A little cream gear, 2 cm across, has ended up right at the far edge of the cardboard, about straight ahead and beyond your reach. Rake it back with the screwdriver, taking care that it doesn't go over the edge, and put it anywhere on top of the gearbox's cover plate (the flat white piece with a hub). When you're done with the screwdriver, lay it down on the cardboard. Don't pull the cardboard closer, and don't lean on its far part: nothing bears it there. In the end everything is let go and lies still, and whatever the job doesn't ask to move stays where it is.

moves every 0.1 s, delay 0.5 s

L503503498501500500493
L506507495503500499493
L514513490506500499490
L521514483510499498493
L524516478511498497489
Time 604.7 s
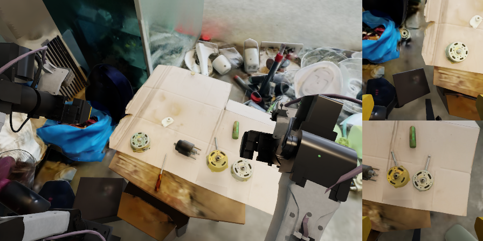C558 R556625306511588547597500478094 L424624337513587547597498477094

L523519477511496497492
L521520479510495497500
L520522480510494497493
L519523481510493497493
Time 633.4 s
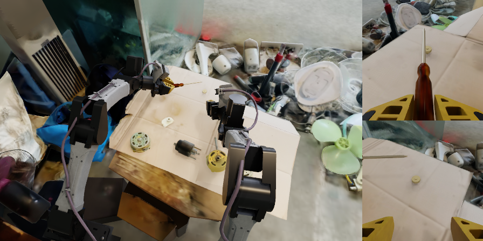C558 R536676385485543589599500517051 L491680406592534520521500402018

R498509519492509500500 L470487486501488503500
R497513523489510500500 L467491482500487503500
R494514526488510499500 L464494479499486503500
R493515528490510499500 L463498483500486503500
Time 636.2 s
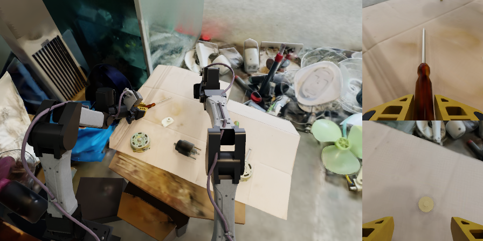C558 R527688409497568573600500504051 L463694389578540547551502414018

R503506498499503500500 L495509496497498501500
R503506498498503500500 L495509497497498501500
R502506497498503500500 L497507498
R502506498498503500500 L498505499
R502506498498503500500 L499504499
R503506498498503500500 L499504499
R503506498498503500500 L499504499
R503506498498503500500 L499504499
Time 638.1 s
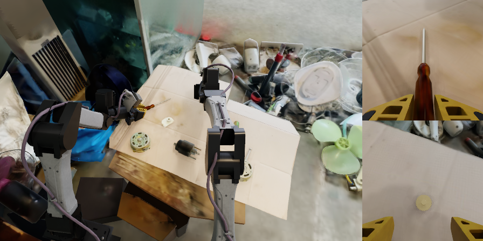C558 R527689409499569573600499501051 L461696388577542548552501415018

R500507505 L500500500500500500516
R500508508501500500500 L500499501501500500508
R500510510 L500498501501500500513
R500511511 L500498501501500500509
R500510511 L501493503503500500505
R500509510502500500500 L501489505505500500500
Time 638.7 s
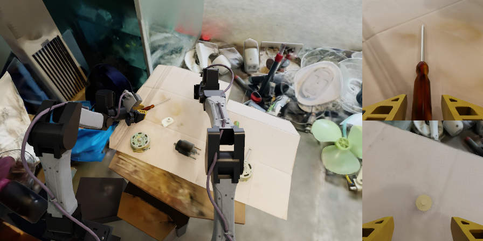C558 R527691409500569572600499501051 L461697388577542547552500415035

R500506508 L501474509510500499500
R500503506 L501459512515499499500
R500498505 L501462511513499499500
R500496504 L495452506511496500500
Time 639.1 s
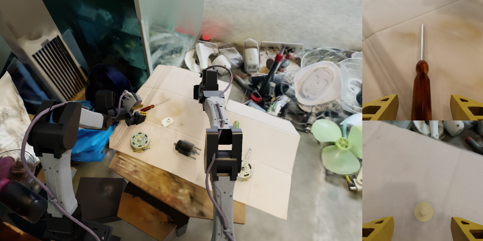C558 R527695413500569573600499501051 L461697388577543548553500415047

R500495504 L490444503510494500500
R500496503 L490446503509494500500
R500497502 L484448499505491501500
R500498502 L479456491498488503500
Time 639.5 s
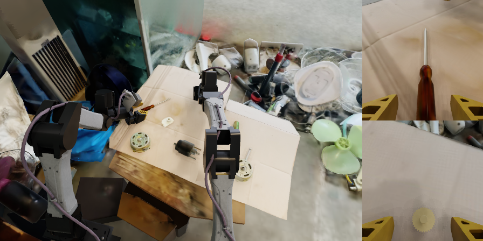C558 R527698414500569572600499501051 L461695389577540551553505416047

R500498502 L478459489498487503500
R500498502 L476452492500486503500
R500498502 L475453490498485503500
R500498502 L476457490498485503500
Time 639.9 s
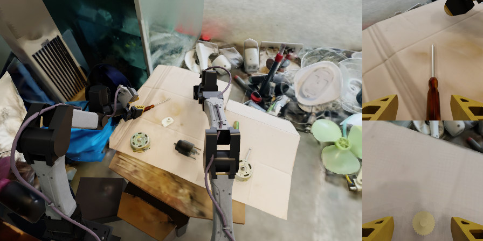C558 R527698415500568573600499501051 L458684388573539556558508419047

R500498501 L478458492500486503500
L481464493500488503500
L483469494500490503500
L485471496502492502500
